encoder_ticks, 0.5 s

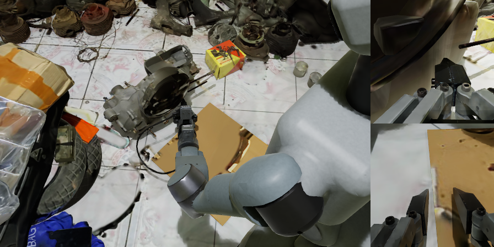R joints -80 59 -5 79 -17 20 -39, 145 -21 19, 4 79 -61, 100 -1 6, 30. L joints 31 -86 59 -29 -53 -41 -2, 568 -111 96, 76 -63 -17, -64 -77 -1, 0. Camera -45 481 1321, 37 -36 -86, -70 -71 0
1139,2723,1993,2949,1859,2270,1606,30,2399,1068,2716,1718,1440,1586,2024,0

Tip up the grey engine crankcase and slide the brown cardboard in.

1138,2713,1997,2923,1883,2326,1597,30,2426,1064,2659,1683,1501,1613,1946,0
